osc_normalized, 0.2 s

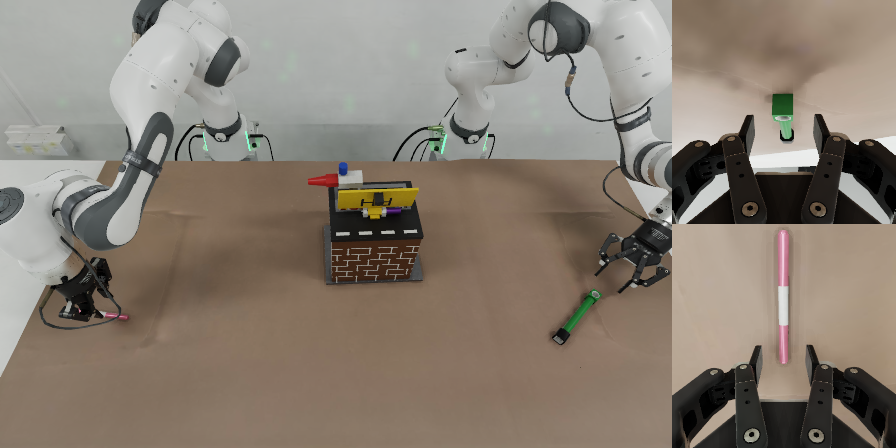R 669 -551 62, 0 -2 -100, -99 14 0, 45. L 598 614 45, 45 -57 -69, 78 63 -1, 55. Camera 1058 -40 876, -60 1 -80, 0 100 1

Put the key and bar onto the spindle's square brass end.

[-0.007, 0.001, -0.082, 0.000, 0.000, 0.000, -0.03, 0.040, -0.046, -0.042, -0.005, -0.002, 0.000, -0.26]
